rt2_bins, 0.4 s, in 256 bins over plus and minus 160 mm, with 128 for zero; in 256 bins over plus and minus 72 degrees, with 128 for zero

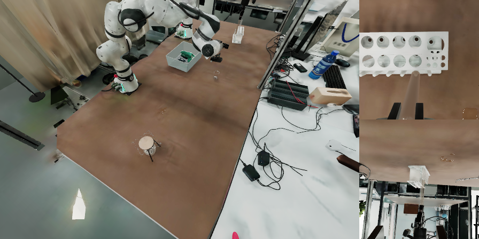R 585 -44 301, -4 93 -36, -100 -7 -7, 55. L 537 700 236, -1 0 -100, 25 -97 0, 19. Camera 857 -1136 850, -30 50 -81, 87 50 -1

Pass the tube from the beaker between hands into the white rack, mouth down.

0 128 128 128 128 128 128 98 128 128 124 128 128 128 255
